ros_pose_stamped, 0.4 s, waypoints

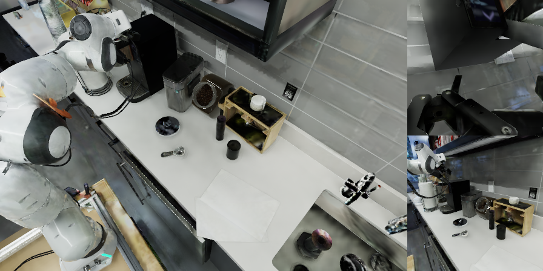R 555 507 417, 63 59 -51, -52 80 28, 88. Camera 201 -421 956, 37 45 -81, 77 -64 0
pose: {position: {x: 0.5552, y: 0.5068, z: 0.4174}, orientation: {x: -0.181, y: 0.851, z: 0.255, w: 0.422}}
gripper: {position: 0.0875}

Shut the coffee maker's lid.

pose: {position: {x: 0.5560, y: 0.5079, z: 0.4186}, orientation: {x: -0.182, y: 0.850, z: 0.256, w: 0.422}}
gripper: {position: 0.0873}
